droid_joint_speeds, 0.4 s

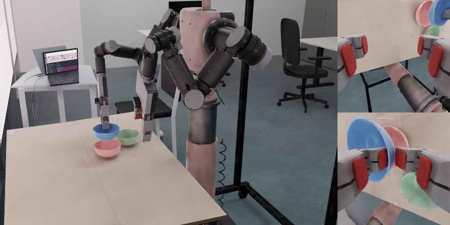R joints -58 84 -122 81 46 -86 -142, 453 -174 116, 5 52 -85, -9 -85 -52, 11. L joints -128 -90 114 -116 -52 128 -63, 358 200 259, -1 -44 -90, -3 -90 44, 106. Torso joints 177. Base. Camera 708 1618 858, -29 -89 -34, -95 31 0

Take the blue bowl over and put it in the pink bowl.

[-0.05, 0.02, 0.00, -0.11, -0.02, 0.13, -0.09, 0.90, 0.00, 0.00, 0.00, 0.00, 0.00, 0.00, 0.00, 0.00, 0.000, 0.000, 0.000, 0.000]
